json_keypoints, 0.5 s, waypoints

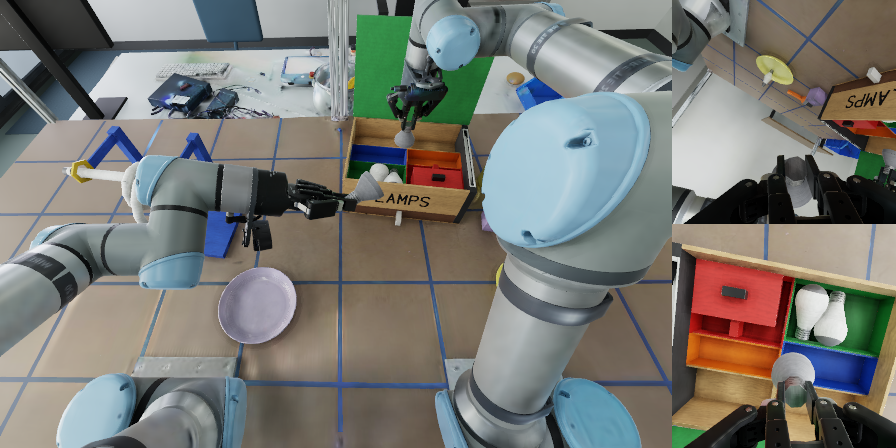R 662 -178 234, 1 0 -100, -5 100 0, 22. L 329 -10 326, 13 -93 -35, 83 29 -47, 23. Camera 1 -5 750, 55 3 -83, 1 -100 -2
{"right": {"points": [661.6, -178.2, 354.3, 663.4, -199.0, 234.2, 661.1, -156.7, 234.3]}, "left": {"points": [314.0, 101.2, 367.7, 347.2, -4.0, 315.9, 311.6, -16.5, 336.2]}}

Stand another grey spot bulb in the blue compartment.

{"right": {"points": [677.6, -126.5, 347.5, 678.4, -136.2, 227.4, 676.0, -116.1, 227.5]}, "left": {"points": [314.1, 101.3, 367.6, 337.8, -7.3, 321.2, 321.1, -13.2, 330.8]}}
